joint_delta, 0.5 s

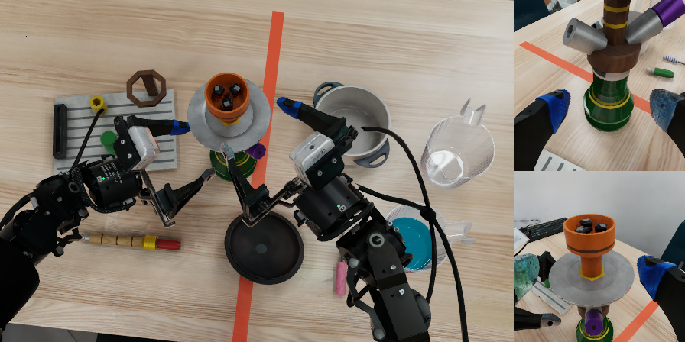R joints 3 19 -25 88 15 25 9, 332 5 224, 66 75 0, 75 -66 -2, 79. L joints -22 -30 46 46 -12 -35 -37, 340 82 95, 55 -80 -24, -82 -57 0, 67. Camera 58 -32 897, 31 4 -95, 12 -99 0

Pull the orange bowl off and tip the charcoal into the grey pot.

R508497495491497501509499 L488507511483510492486499
